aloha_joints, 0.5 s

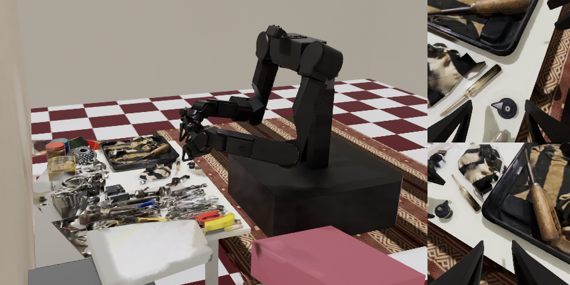R joints -4 21 8 -103 -27 18 59, 422 -189 79, 61 36 -70, 50 -86 0, 34. L joints 24 -8 -36 82 24 -29 -55, 440 -50 54, 31 -61 -73, -89 -45 0, 63. Camera 994 1746 803, -32 -88 -34, -94 34 0
[0.425, -0.138, -0.626, 1.425, 0.422, -0.511, -0.965, 0.63, -0.065, 0.372, 0.134, -1.798, -0.467, 0.312, 1.021, 0.34]

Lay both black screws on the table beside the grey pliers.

[0.445, -0.059, -0.464, 1.373, 0.263, -0.152, -0.972, 0.48, -0.065, 0.372, 0.134, -1.798, -0.467, 0.312, 1.021, 0.34]
